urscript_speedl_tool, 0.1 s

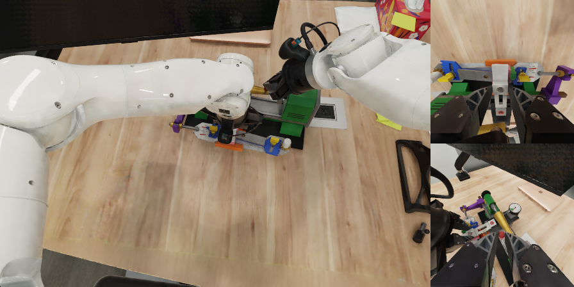R 137 579 472, -47 77 44, 67 -1 74, 11. L 46 669 417, 5 96 26, -97 -1 23, 28. Camera 802, 0 88 47, 100 0 0

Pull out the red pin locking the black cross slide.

speedl(in_tool([0.000, 0.000, 0.000, 0.00, 0.00, 0.00]), a=5) # right
rq_move(255) # right
speedl(in_tool([-0.001, -0.003, 0.000, 0.00, 0.00, 0.00]), a=5) # left
rq_move(126) # left
